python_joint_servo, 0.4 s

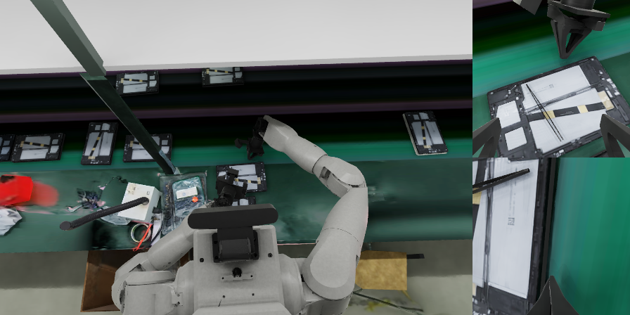R joints -56 -33 80 70 -10 -28 80, 558 -96 35, -40 33 -86, 92 10 -39, 0. L joints 2 31 -49 -128 53 41 -53, 416 -10 148, 73 -27 -62, -35 -94 0, 87. Camera 54 -10 1296, 38 -1 -93, -7 -100 -2
right.servo_j([-0.973, -0.578, 1.390, 1.218, -0.180, -0.485, 1.397])
right.gripper.move(0.000)
left.servo_j([0.039, 0.548, -0.857, -2.230, 0.925, 0.718, -0.925])
left.gripper.move(0.087)

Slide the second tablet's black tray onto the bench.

right.servo_j([-1.025, -0.646, 1.364, 1.316, -0.195, -0.518, 1.449])
right.gripper.move(0.036)
left.servo_j([0.009, 0.528, -0.824, -2.230, 0.882, 0.745, -0.898])
left.gripper.move(0.088)
